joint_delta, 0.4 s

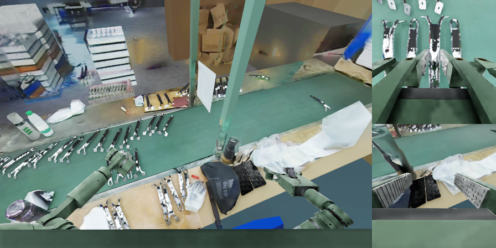R joints 79 -78 66 108 -21 -50 -143, 491 -426 215, 75 -1 -66, -2 -100 0, 85. L joints -105 -99 110 -58 25 57 -52, 635 374 38, 42 15 -90, 34 -94 0, 26. Torso joints 368. Base. Camera 114 1 938, 68 0 -73, 0 -100 0

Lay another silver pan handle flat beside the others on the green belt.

L496500500520503486492474 B500500500
